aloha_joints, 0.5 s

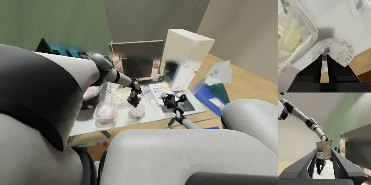R joints 6 36 -24 -87 75 -45 -95, 425 -116 205, 9 76 65, 98 -20 10, 41. L joints -73 11 -107 -58 116 46 6, 447 91 53, -8 -8 -99, -44 -89 10, 14. Torso joints 636. Base. Camera 62 58 620, 69 0 -72, 0 -100 0
[-1.277, 0.191, -1.871, -1.014, 2.030, 0.797, 0.107, 0.16, 0.109, 0.625, -0.416, -1.515, 1.303, -0.785, -1.657, 0.46, 0.636, 0.000, 0.000, 0.000]

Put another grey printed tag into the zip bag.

[-1.335, 0.225, -1.878, -1.095, 2.027, 0.787, 0.076, 0.13, 0.106, 0.664, -0.428, -1.545, 1.312, -0.729, -1.631, 0.40, 0.636, 0.000, 0.000, 0.000]
